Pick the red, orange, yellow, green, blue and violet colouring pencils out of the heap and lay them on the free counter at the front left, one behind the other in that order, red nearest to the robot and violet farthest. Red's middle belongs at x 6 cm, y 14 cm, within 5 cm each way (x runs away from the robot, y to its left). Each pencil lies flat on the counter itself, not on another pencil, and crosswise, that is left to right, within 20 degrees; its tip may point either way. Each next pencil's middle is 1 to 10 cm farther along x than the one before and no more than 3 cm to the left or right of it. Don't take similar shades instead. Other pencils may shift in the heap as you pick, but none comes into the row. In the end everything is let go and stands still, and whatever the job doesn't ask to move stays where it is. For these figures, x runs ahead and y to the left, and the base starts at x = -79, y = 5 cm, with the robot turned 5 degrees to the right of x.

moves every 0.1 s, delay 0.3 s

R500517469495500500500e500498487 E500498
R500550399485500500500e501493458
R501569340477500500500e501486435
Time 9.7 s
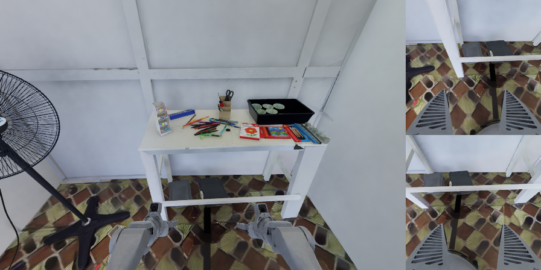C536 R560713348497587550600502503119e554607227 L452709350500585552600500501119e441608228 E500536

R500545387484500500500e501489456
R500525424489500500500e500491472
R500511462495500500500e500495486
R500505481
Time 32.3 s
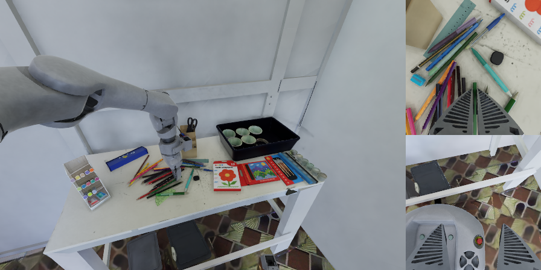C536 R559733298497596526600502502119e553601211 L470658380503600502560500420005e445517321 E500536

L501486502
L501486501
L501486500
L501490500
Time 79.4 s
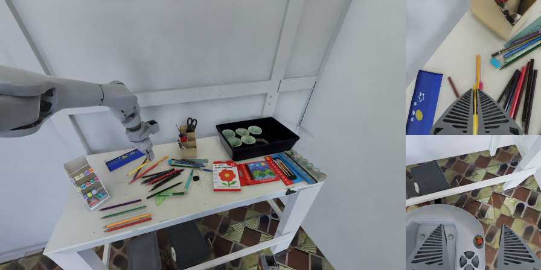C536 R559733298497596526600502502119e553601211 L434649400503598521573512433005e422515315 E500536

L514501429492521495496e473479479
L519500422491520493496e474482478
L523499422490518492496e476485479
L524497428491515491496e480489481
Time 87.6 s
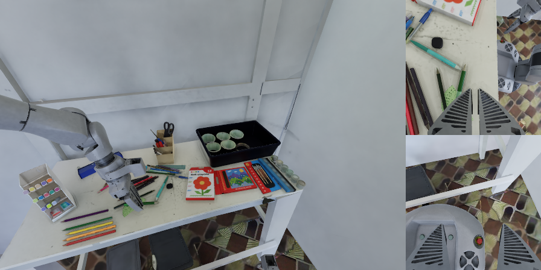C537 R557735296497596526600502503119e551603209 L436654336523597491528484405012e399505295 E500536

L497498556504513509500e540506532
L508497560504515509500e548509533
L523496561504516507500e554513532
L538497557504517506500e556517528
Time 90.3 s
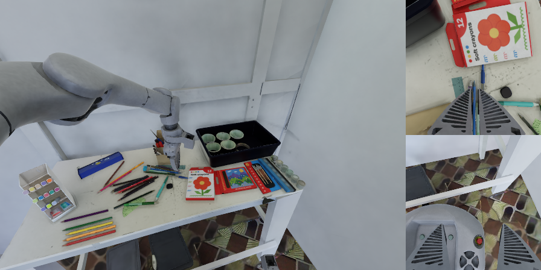C537 R557735296497596526600502503119e551603209 L467654387498600501481500402012e448520318 E500536

L514507497
L509504498
L507506498
L508508499
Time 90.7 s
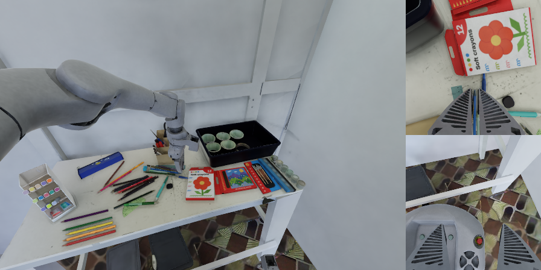C537 R557735296497596526600502503119e551603209 L472657386498600501481500402012e451522318 E500536

L506508498
L503508498
L499506500
L498505500
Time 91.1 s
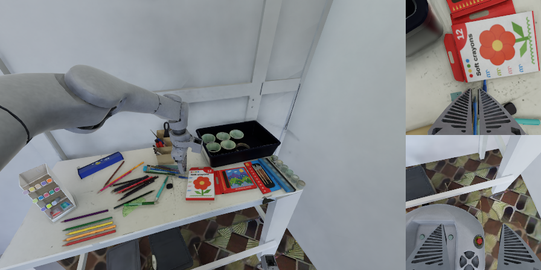C537 R557735296497596526600502503119e551603209 L474659385498600501481500402012e453524318 E500536

L495503501
L492501502
L488501503500500500508
L487501504500500500508
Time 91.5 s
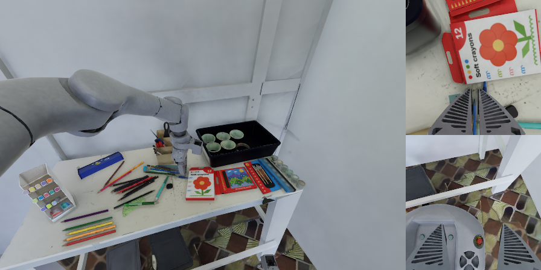C537 R557735296497596526600502503119e551603209 L473661385499600500481500402012e453526318 E500536

L486501504500500500505
L486501504
L491500502
L497501499
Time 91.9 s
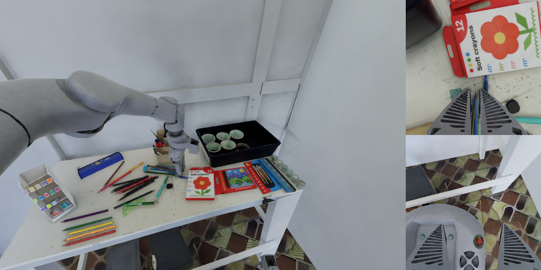C537 R557735296497596526600502503119e551603209 L469661387499600501481501402019e452526318 E500536

L501502497
L500502499
L499502500
L499502501500499500481
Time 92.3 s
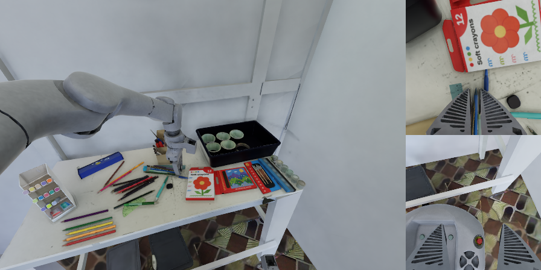C537 R557735296497596526600502503119e551603209 L468661387499600500481500402019e451527318 E500536

L499502500500499500481
L499501500500500500495
L500501499499500500495
L500501499499500500496
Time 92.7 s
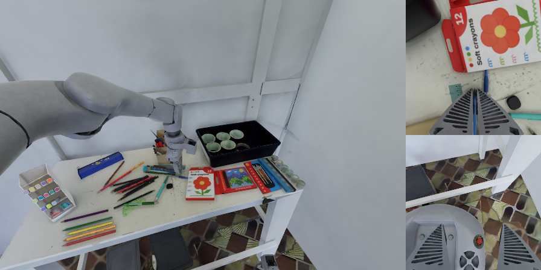C537 R557735296497596526600502503119e551603209 L468662387499600501481500402005e451527318 E500536

L500498499
L500495499
L500491498
L500488498
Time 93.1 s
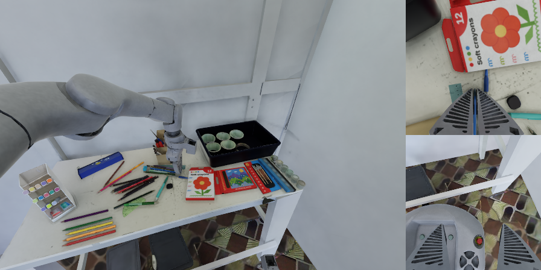C537 R557735296497596526600502503119e551603209 L468661387499600500481500402005e451527318 E500536

L500486499
L499485500
L498484500
L499484499
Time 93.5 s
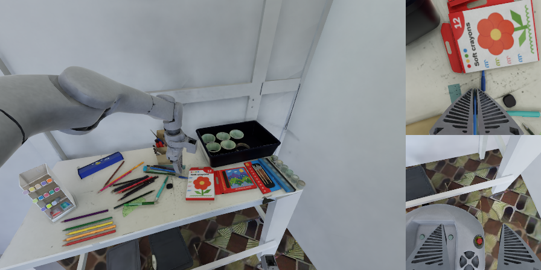C537 R557735296497596526600502503119e551603209 L468658385499600500480499402005e450523318 E500536

L499490500
L499496501
hold
hold
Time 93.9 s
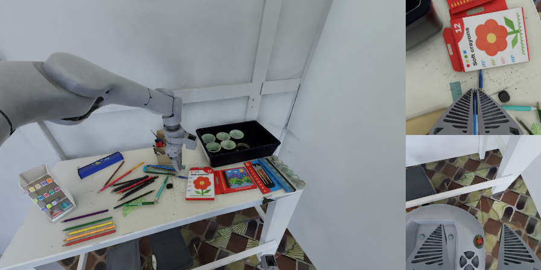C537 R557735296497596526600502503119e551603209 L468653385499600500480500402005e448519318 E500536

L493499500500498500496e495498500
L477500496499496501496e485496500
L455500490498493502496e472494498
L436500483497490503496e460491496
L424499475496488504495e450490491
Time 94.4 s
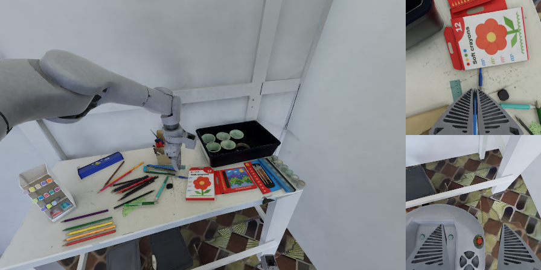C537 R557735296497596526600502503119e551603209 L464653384498600499483499401005e443517317 E500536

L420499466495487503496e443490486
L422499457495486501496e439491479
L428499450495486500495e438492472
L439499447496486499496e440494466
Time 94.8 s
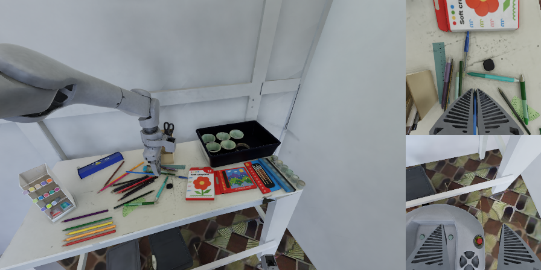C537 R557735296497596526600502503119e551603209 L437653373495600493498493400005e426515313 E500536

L451500446496486498496e445498462
L464500449497488497496e451501461
L476500454498490497496e459502462
L484500462498491497495e468503466
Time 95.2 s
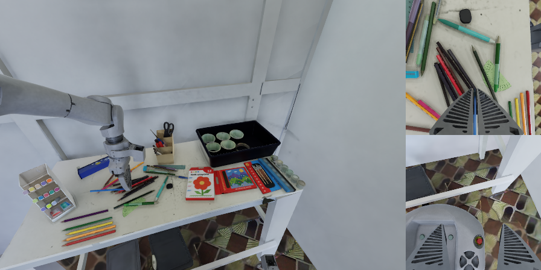C537 R557735296497596526600502503119e551603209 L412653352497599485516486402005e404512301 E500536

L491500472499493497496e477504473
L495500484500496498495e486502483
L497499494e495501493
L498499500
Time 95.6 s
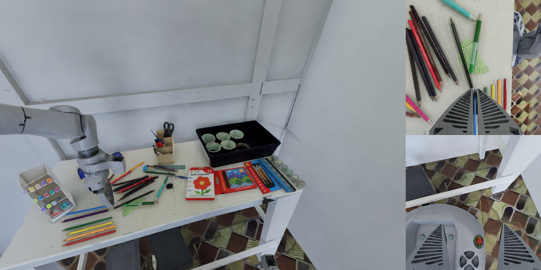C537 R557735296497596526600502503119e551603209 L406654336503598483527483405005e391513289 E500536

hold
hold
hold
hold
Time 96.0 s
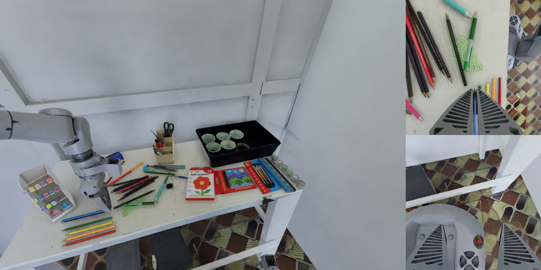C537 R557735296497596526600502503119e551603209 L405654334504598483528483406005e388514286 E500536

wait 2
L497503499
L494507498
L493509497
L494510496
L494510496
L493510496
L496510497e504500505
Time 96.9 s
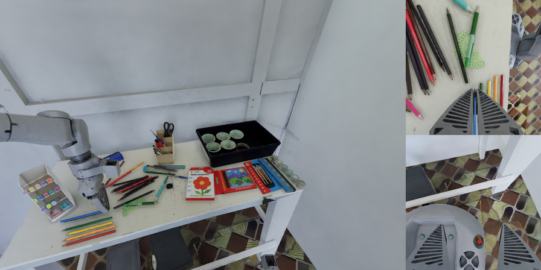C537 R557735296497596526600502503119e551603209 L402656334504599484529483406005e388515286 E500536

L499510498e505500507
L503504503
L503503501
L503502500500500499514
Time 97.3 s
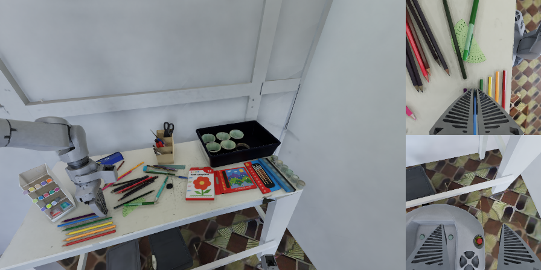C537 R557735296497596526600502503119e551603209 L400660332504599483529483406005e389516286 E500536

L504501500500500499508
L504501500500500499505
L503500500
L503500500
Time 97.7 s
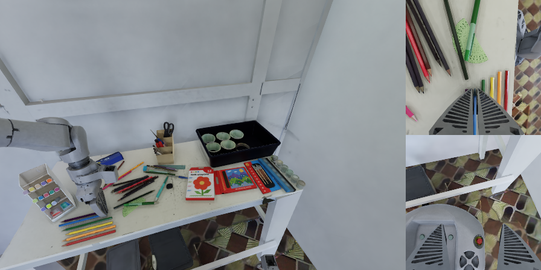C537 R557735296497596526600502503119e551603209 L400660333503599484528483406013e389516287 E500536

L502500500
L501495500
L501490501
L499486501
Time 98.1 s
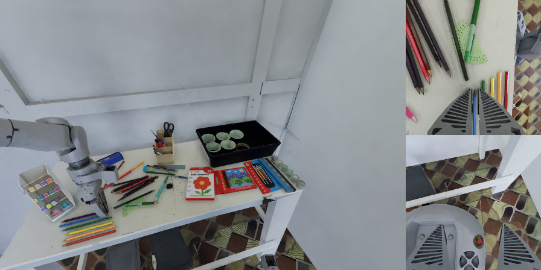C537 R557735296497596526600502503119e551603209 L400660333504599484528483406013e389515287 E500536

L497485501
L497490501
L498490501500500501528
L497487499499500501528e502489499
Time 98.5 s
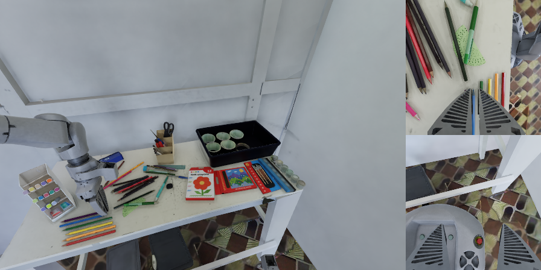C537 R557735296497596526600502503119e551603209 L401656333505598483528483406013e389514286 E500536

L497490500500500501514e503489500
L500494504
L501497503
hold
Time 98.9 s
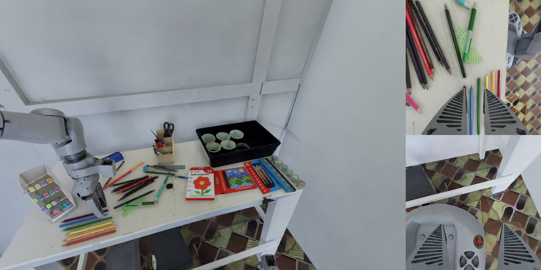C537 R557735296497596526600502503119e551603209 L400652332504598482529482406039e389511285 E500536

hold
hold
hold
L514496500500499498500e501497501
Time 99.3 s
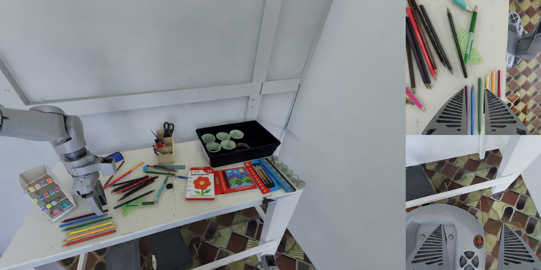C537 R557735296497596526600502503119e551603209 L401652333504598483528483406039e389509285 E500536

L549484498499498495500e505490504
L582468487496498494500e510481507
L594457465493500496500e514475508
L581455442490502499500e515473506
L553460436489504503500e513476504
L525473454493504504500e509484502
